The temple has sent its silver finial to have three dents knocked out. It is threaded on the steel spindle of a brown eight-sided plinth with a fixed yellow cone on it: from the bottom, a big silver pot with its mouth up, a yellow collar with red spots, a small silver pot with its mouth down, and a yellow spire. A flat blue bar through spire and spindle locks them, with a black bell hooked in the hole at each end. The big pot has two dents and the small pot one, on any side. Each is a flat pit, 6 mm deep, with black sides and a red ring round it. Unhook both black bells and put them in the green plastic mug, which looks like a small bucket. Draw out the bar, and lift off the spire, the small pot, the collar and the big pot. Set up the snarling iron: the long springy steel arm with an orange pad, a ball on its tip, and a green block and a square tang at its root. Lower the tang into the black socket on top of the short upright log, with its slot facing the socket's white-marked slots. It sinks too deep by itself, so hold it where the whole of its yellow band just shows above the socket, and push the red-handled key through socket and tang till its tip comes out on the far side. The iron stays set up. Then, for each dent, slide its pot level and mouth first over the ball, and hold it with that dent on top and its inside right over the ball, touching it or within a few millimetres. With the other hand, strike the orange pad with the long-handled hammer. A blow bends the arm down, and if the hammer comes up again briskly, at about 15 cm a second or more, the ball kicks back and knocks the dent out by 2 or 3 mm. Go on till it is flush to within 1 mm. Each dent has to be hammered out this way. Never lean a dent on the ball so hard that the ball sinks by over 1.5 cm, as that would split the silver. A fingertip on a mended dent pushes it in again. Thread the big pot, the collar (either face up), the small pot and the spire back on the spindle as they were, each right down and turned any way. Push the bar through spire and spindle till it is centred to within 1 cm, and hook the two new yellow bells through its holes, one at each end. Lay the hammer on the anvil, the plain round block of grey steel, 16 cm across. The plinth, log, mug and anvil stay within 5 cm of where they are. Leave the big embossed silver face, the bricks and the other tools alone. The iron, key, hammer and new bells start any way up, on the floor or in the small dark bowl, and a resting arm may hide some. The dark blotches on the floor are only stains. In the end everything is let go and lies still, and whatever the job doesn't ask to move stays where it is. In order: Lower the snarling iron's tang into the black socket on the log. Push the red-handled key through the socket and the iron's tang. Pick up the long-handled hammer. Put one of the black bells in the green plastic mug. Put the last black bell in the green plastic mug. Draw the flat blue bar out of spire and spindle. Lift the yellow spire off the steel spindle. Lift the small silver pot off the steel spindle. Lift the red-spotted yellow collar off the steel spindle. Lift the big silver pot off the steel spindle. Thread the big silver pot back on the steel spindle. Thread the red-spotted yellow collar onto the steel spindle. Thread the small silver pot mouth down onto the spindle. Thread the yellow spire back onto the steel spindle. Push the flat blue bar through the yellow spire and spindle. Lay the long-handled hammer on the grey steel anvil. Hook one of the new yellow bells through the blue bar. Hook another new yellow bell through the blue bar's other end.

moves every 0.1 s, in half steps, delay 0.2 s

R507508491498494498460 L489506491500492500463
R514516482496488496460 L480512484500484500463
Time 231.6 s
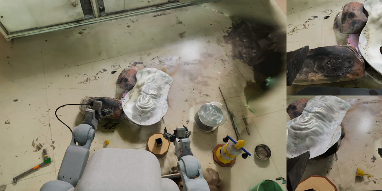C563 R548808364492552585600503508101e574755211 L448808398519555581598498478102e416770247

R540540459489474493464 L459530462500466500473
R551556440485462492484 L440542449500452500491e544498441
R572570427482458486494 L434556431498444498500e547494440
R572574423482454486500 L428556430498440500500
R575576421480452486500e605416536 L433562425498438498500
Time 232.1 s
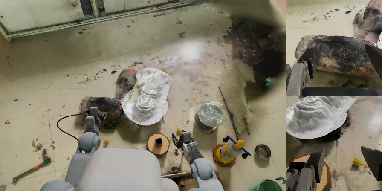C563 R555818353472560575594500535057e591745212 L434815388489554583599500514065e426770239

R577578421480452486500e590426548 L423562426498436498500e551498488
R570574424482456486500 L421564427496436498500e505504511
R566570430483460488500 L426560432496440502500
R547548450487470491500 L428556438498442502500
R537532472491482493500 L430560436498440500500e496512553
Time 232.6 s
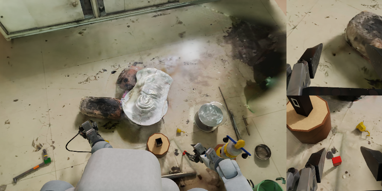C563 R570835333452574548570499571056e611730220 L413829368444555562574500567065e438770237

R515514486496492498500 L428558436498438500500e493512563
R508506497 L425554440500440502500
L422556436498438502500
L424560430498436500500e499506581
L422556434498438500500e494502587
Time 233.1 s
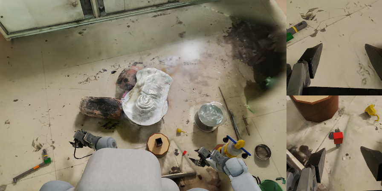C563 R574839330451577541565500576056e614728225 L395843350419555521525500597065e439773252

L416554433498438502500
L422552436498440502500
L428550438496444500500
L449536456496460500500
L467522472498474500500
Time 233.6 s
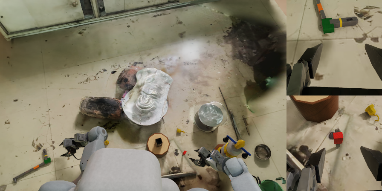C563 R574839330451577541564500576056e614728225 L377857334420554475470500596065e438772272

L490512485500488498500
L495502494
hold
hold
hold
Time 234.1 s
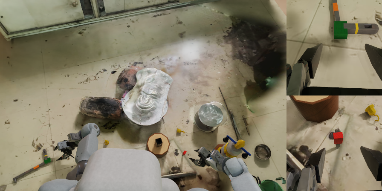C563 R574839330451577541564500576056e614728225 L372860331423554466460500592065e436771281

R492508503500498500484 L487508491498500500482
R485518506500496500484 L476514485498500500482
R473534513500494500489 L461520478500500500488
R468544516500492500500 L457526477
R470542518 L461524476
R476538517 L470520481
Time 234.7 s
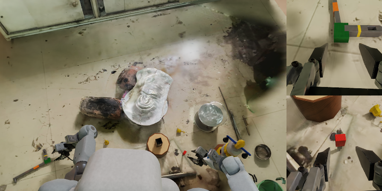C563 R570845332449577539561500579041e612733228 L366864328423555467460500592048e434771280

R481530514 L485510492e503498510
R483524512 L494502501e509498509
R493514507 L505502506500500500460
R496506502 L502500504500500500460
L502500504500500500465
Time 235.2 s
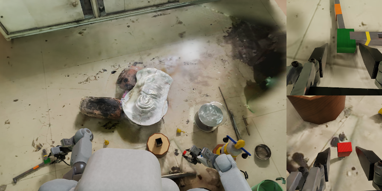C563 R565852335449577538560500580041e608740232 L362866325423554466460501592035e433771281

L502500502500500500475
L502500502500500500475
L502500502500500500475
R500500502500498500460 L502492502
R500500502500498500460 L502482502
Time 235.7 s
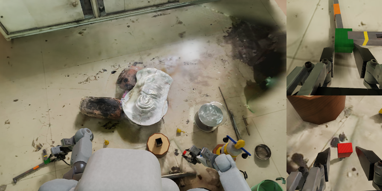C563 R565852335449577539560500580041e608740232 L362866325423554466460501592027e433771280

R500482500500500500471 L496464502
R500466498500500500481 L492450503
R494440501514494496481 L493430509
R486424500526488495481 L493416513502504504490
R471436489540480493490 L492410539503516508490
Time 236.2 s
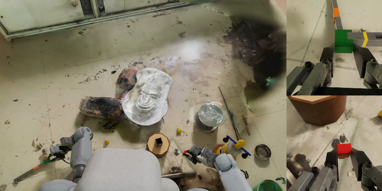C563 R565846335450576541560496580020e609737229 L363857325424554464459503591027e434772275

R465452490549476492490 L493412561503524512490e511504471
R459468479551474492490 L498412589504536516490e510502481
R462472482553474490490 L500414605502544520490
R458482481553476492490 L498414609503546522490
R458490481553476492490 L496412609502546520490
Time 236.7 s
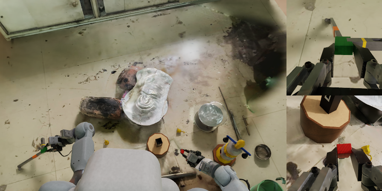C563 R556833333444557560539454580020e609731220 L363836341413546485483499599027e434773267

R459500479551476492490 L496408609501546522490
R460502482551476492490 L500408609501546522490
R462508484551478492490e476542523 L514412607501546522490
R464510486553478492490e489540544 L524412606501548524490
R466522484553474488490 L546418603501550524490
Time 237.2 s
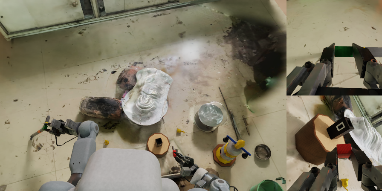C563 R544830328432528568518416552020e600741217 L364816368408531523524500597027e427772264

R468530488551476488490 L555418596499548524490
R475532491547480491490 L571424591497548525490e439486499
R479534490545480491490e472552588 L580428585497548525490e436484503
R487528495531486492490e482534573 L594434580497548525490
R494524499517490494490 L601436575497546525490
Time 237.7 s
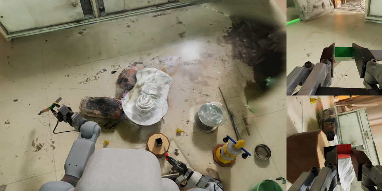C563 R534834323419502559503400507020e594752230 L379799392422515560562512577027e415770263

R500514498508496497490 L606442566497546525490
R502508502 L612440560497546527490
L620448545497544527490
L625454536497542529490
L630462523497542529490
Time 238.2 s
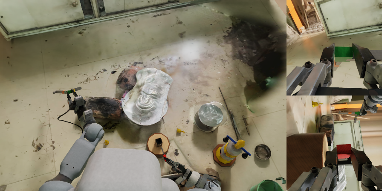C563 R533837322417499555501400500020e591757239 L406787408451505587583532545027e404766265

L631466515497542529490
L631474501499540530490
L632476493499538530490e483490512
L633486481499538530490e485492510
L630486473503536530490
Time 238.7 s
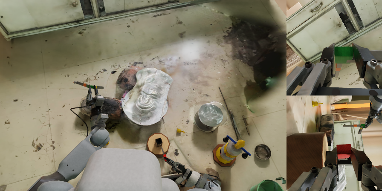C563 R533837322417499555501400500020e591757239 L440783411485501599581557512027e397763268

L622494462506534532490
L622498454506534532490
L618506444506532532490
L616508438510532531490
L611512431510530531490
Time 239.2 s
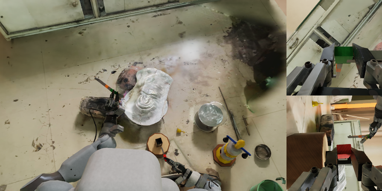C563 R533837323417499555501400500020e591757239 L472784400516499599562578491027e394761271

L602518426512528531490
L597522418513528529490
L591528415513526529490
L584536410513526529490e509506493
L584538408515526526490e513510490
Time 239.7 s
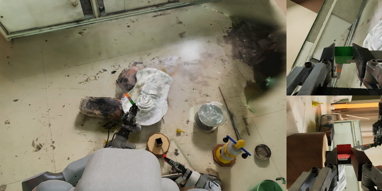C563 R533837323417499555501400500020e591757239 L499790380541498591535593486027e394760273

L573546403515522524490
L569552397515520524490
L563550400515520524490
L560548405515520522490
L541534433512514515490e517514474
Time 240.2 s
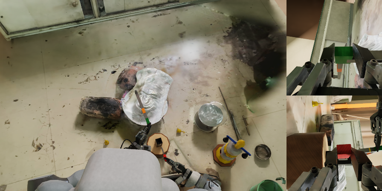C563 R533837323417499555501400500020e591757239 L518802356559499580509599495027e397762272

L527520457509510509490e514512468
L508508485
hold
L502492500
L502490500
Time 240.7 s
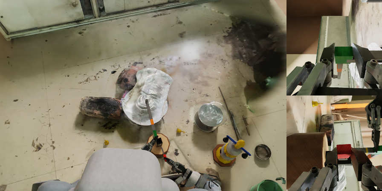C563 R533837323417499555501400500020e591757239 L524808346565500576500600500027e400764269

L502490500
L502492500
L502494500
L502496500
hold
hold
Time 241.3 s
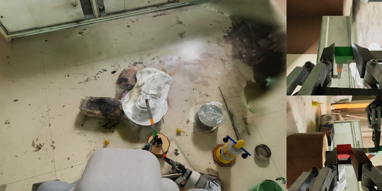C563 R533837323417499555501400500020e591757239 L524808346566499576501600501027e400764268

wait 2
L507502493
L517504488
L520508484
L516510484e515510474
L513510488500502502490e513508470
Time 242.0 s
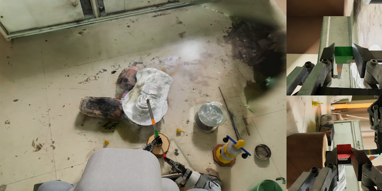C563 R533837323417499555501400500020e591757239 L527807344565498576501600501027e402765267

L507512493
L506510495
L509510493
L511508491e513506476
L509510491498500504490e509504477
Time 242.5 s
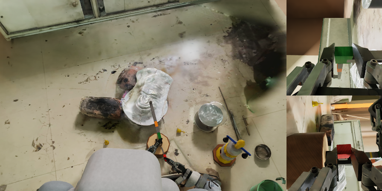C563 R533837323417499555501400500020e591757239 L530808342566498575501600502027e404767263

L502510496
L498504500
hold
hold
hold
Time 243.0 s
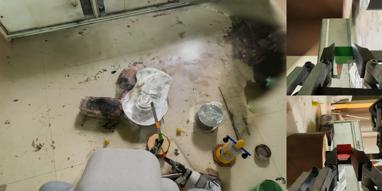C563 R533837323417499555501400500020e591757239 L531809341566499575500600501027e406767261

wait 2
L498502500502504500490
L498502500502508500490
L496506504502510500490
L498508504502510500490
L498512502500506500490e500500498
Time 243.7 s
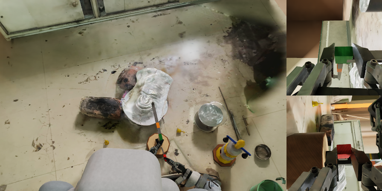C563 R533837323417499555501400500020e591757239 L531809341569499572500600502027e405767262

L498516502e507502489
L498518500
L502516498
L500520500500504500490
L500528500498506500490
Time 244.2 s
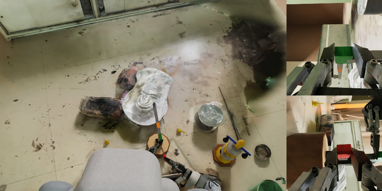C563 R533837323417499555501400500020e591757239 L531812341571498570500600503027e405767262

L500536500498508502490
L498542498498508502490
L498538496498510502490
L498540496496510502490
L496536496498508502490
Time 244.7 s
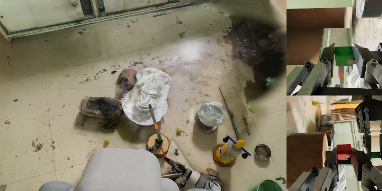C563 R533837323417499555501400500020e591757239 L531817341575497566501600503027e407768264

L495534494498506502490
L496528496
L496524496496502504490
L496520496494500505523
L496520496494500503523
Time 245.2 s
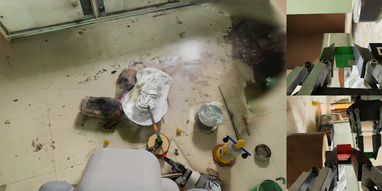C563 R533837323417499555501400500020e591757239 L531820341578496563502600504027e407768266

L496516496496500502519
L496514496498500502505
L498510496
L498506498
hold
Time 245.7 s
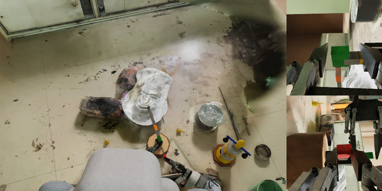C563 R533837323417499555501400500020e591757239 L531822341578498563500600503048e407767267

L489498491498508502500
L478496484498516502500
L471486489500520516500
L475474491499520530500
L490452497499514542500
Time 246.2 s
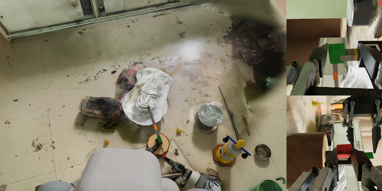C563 R533837323417499555501400500020e591757239 L526824338583505555494600500048e400764269

L506442499500508552500
L519434506500506552500
L520440514500504554500
L519452526500504556500
L524456530500504554500
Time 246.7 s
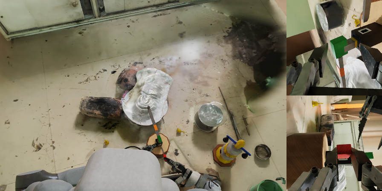C563 R533837323417499555501400500020e591757239 L524818339572550549444583498048e390755281

L524466533500506554500
L522476536500506556500
L519484540501504558500
L517492540499504561500
L513500539500502556500
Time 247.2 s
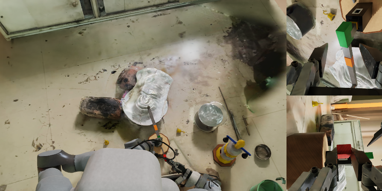C563 R533837323417499555501400500020e591757239 L528814346536582545409541499048e410754303

L509502539502502552500
L503506526498502538500e594378636
L495490545507502527500e568386603
L493496527506500513500
L500496516504500504500
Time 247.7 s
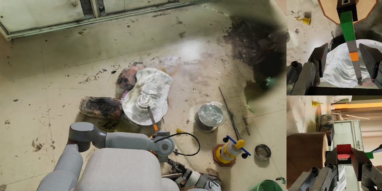C563 R533837323417499555501400500020e591757239 L530815351503591542400503500048e437742326

L501500506
L502498504
L502496504
L502496502
L502498502
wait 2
L498500502500494500489
L494504505500486500489
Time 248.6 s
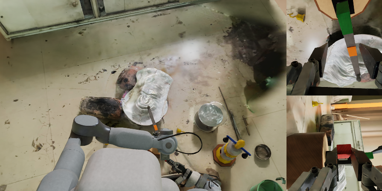C563 R533837323417499555501400500020e591757239 L530815353501590543400501500048e441736331

L489512509500474502492e531462523
L481518514500464502500e537466520
L483526526502472502500
L483540526502482502500
L489532509498490502500
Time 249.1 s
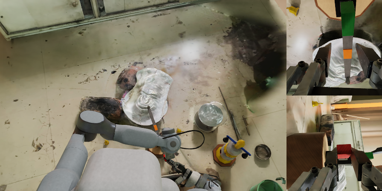C563 R533837323417499555501400500020e591757239 L528818356493590543402502479037e445733332

L490528503
L495526511
L494524503
L496514496e500500500
L498504500e499492506
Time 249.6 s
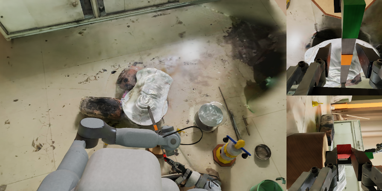C563 R533837323417499555501400500020e591757239 L526824359490590542403501475037e445739328

L496502500500500500463
L496502500500500500463e499492506
L496502500500500500476e501492506
L498500502500500500485
L498500502500500500485
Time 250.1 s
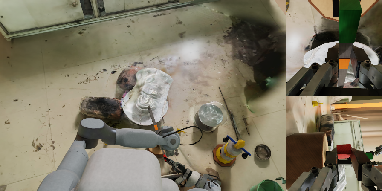C563 R533837323417499556501400500020e591757239 L527825358490590542403501475016e445740328

L498500502500500500485
L498496502502500502490
L498494500
L498490500504498500490e501492506
L500486500506498501490
L502478500
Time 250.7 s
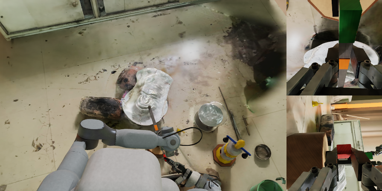C563 R533837323417499556501400500020e591757239 L526825358490589543403501474016e445739328

L502476500
L502478500
L504482498
L504488498
L504494498
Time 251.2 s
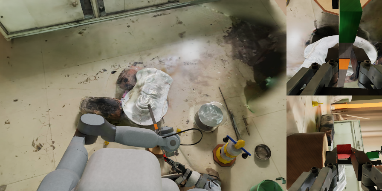C563 R533837323417499556501400500020e591757239 L526820359490589545403502475016e445735331

L504496496
L504498496
L504498498
hold
hold
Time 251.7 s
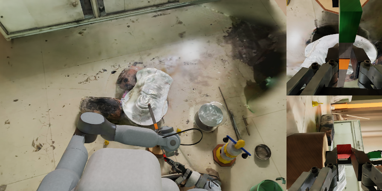C563 R533837323417499556501400500020e591757239 L526819359490589545403502475016e446732333

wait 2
L502488498500500500490
L502476500
L500466502
L502464502500504500490
L510474503502518500490
L517486506502532500490
L517496506502544500490
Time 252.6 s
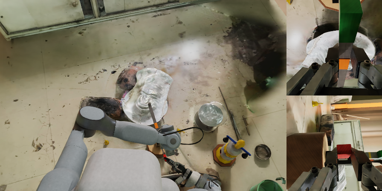C563 R533837323417499556501400500020e591757239 L527813358493589545402503480016e445725337

L519496506502548500490e472458521
L519494504502550500490e472454521
L519492506504552500490
L517496504502552500490
L518496498502552500490
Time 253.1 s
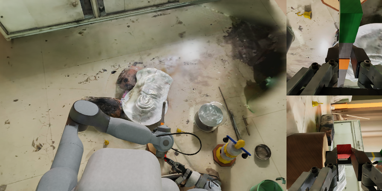C563 R533837323417499556501400500020e591757239 L533812357514589544403503525016e439717341

L518494498504550500490
L516498496502550500490e464490502
L515498494502550502490e464494500
L513500492500548502490
L515500488500550502490
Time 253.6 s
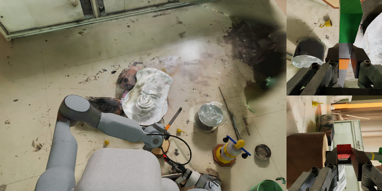C563 R533837323417499556501400500020e591757239 L537812354532589533426502568016e432710343

L507502495502550504490
L506504497502546504490e494476505
L506504497502544504490e501478506
L504502502500530504490
L501500508502518504490
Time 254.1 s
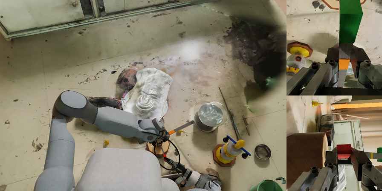C563 R533837323417499556501400500020e591757239 L541813347542589515466501594016e430704344

L505496507502508500490
L501498506
L501498508
L501498508
L501498508
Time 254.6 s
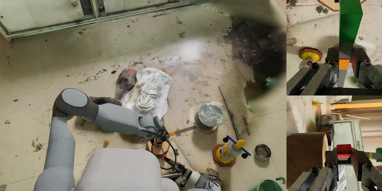C563 R533837323417499556501400500020e591757239 L541814347542590512473500596016e431702345

L503498506
L502498504
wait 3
R498498500 L500498500502500496490
R496498502 L500496500501500494490
R494496503 L495500494501500494490
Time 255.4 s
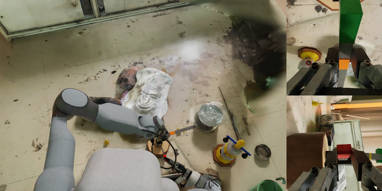C563 R533837323417500556500400500020e591757239 L541813349543589513473499596016e430702345

R494496503 L497500492501500490490
R494496503 L495502491501500490490
R496496502 L495500493501500490490
R496496502 L497500490501500492490
R496496502 L495502491501500494490e473524491
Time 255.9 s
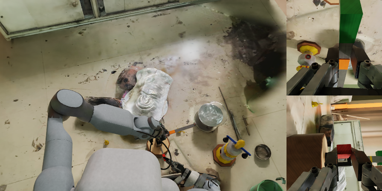C563 R531836323417499555501400500020e591757239 L541812349550585515472500596016e425703344

L497502492e481522492
L499502492
L504502496
L502508496
L500512496
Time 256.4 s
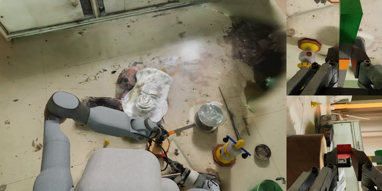C563 R531836323417499555501400500020e592757238 L540812348552584515472500596016e422706343

L500516496
L502518496e495524493
L502520496e495528491
L500524496
L498526500
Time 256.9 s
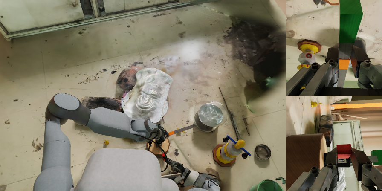C563 R531836323417499555501400500020e592756238 L541815348553584515473500596016e422708342

L500518498
L500516498
L502516498e495524491
L500520498e493526491
L498516498
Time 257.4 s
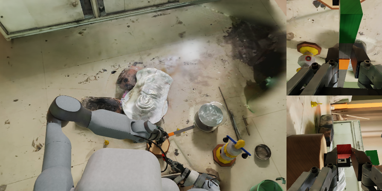C563 R531836323417499555501400500020e592756238 L540819348553584515473499596016e422712341

L498514500
L500514500
L500516498
L500510498
L500506498e493514495
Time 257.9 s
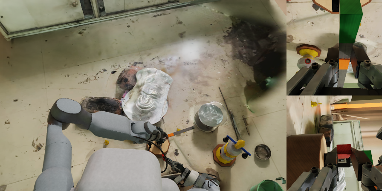C563 R531836323417499555501400500020e592756238 L540823348553584515472500596016e422715340

Le493512495
hold
hold
hold
hold
